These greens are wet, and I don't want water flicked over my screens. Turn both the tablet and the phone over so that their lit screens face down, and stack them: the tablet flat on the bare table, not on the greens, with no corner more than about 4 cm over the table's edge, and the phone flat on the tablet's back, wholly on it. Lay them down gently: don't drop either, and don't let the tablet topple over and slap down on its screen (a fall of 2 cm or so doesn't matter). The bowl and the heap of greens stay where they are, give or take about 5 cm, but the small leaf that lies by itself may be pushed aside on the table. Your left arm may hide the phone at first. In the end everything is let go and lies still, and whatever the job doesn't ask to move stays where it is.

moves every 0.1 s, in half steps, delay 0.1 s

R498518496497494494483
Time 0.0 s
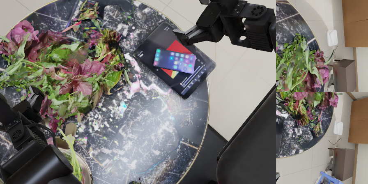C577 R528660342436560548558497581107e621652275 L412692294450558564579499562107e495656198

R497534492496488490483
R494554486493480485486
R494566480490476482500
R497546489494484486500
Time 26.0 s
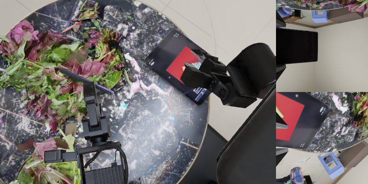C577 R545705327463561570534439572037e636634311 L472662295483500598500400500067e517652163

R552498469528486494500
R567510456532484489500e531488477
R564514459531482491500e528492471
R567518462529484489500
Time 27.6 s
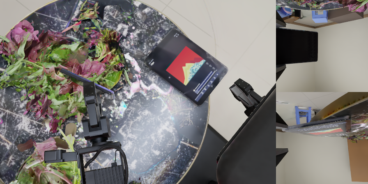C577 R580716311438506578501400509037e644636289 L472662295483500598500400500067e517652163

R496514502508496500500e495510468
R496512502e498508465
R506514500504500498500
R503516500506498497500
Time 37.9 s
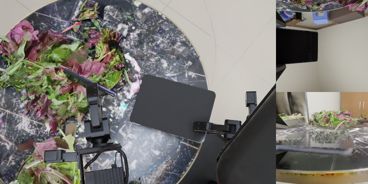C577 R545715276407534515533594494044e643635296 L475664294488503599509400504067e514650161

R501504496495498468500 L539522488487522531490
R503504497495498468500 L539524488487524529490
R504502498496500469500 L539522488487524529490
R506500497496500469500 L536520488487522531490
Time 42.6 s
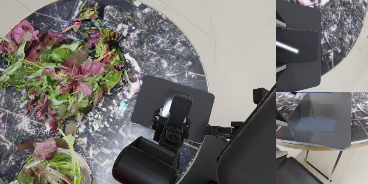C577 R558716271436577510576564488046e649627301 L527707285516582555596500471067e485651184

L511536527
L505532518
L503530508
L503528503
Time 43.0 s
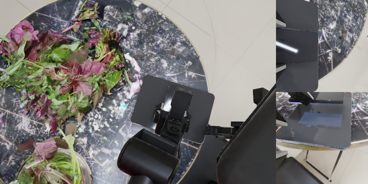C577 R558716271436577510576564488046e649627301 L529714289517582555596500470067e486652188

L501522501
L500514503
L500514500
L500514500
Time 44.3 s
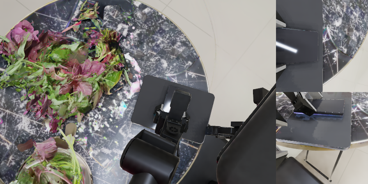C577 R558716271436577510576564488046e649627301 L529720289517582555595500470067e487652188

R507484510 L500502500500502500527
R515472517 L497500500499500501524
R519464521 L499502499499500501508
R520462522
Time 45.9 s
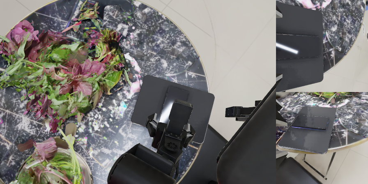C577 R568696282437577510576564489046e652607317 L525700277517582555595500469093e482649178

L494482478
L494486480
L495486482
L495488485
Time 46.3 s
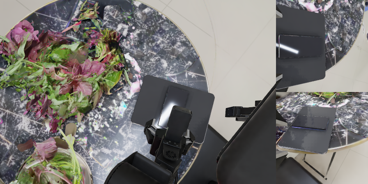C577 R568696282437577510576564488046e652607317 L524696273517582555595500469093e481647174

L495490487e484490493
L497492489e480488495
L494492492
L496490490
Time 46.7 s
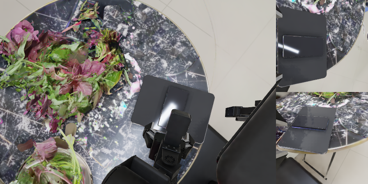C577 R568696282437577510576564488046e652607317 L524694271517582555595500470093e479646173

L497492492
L497498494
L501500496
hold
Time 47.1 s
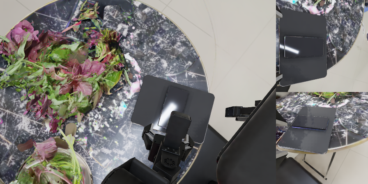C577 R568696282437577510576564488046e652607317 L523693270517582555595500470093e479645172

hold
hold
hold
hold
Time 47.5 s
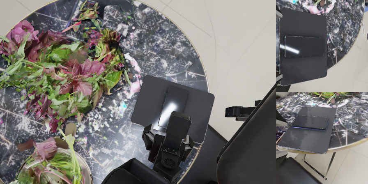C577 R568696282437577510576564488046e652607317 L523693270517582555595500470093e479645172

hold
hold
hold
hold
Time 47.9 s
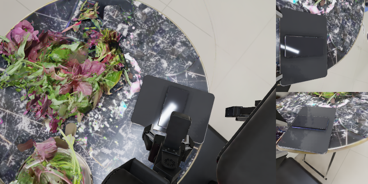C577 R568696282437577510576564488046e652607317 L523693270517582555595500470093e479645172

hold
hold
hold
hold
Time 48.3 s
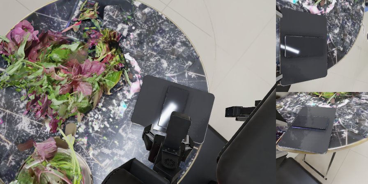C577 R568696282437577510576564488046e652607317 L523693270517582555595500470093e479645172

done
